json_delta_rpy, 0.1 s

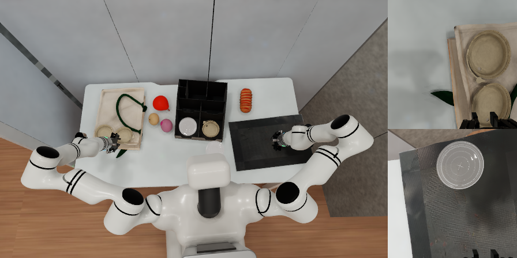R 304 -361 73, 20 0 -98, -98 6 -20, 22. L 332 404 120, 34 -7 -94, 92 -19 34, 23. Camera -40 37 1278, 34 0 -94, -4 -100 -1

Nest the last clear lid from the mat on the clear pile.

{"right": {"position": {"x": -1.7, "y": -13.7, "z": -2.0}, "rotation": {"roll": 0.1, "pitch": 0.1, "yaw": 0.2}, "grip": 0.37}}
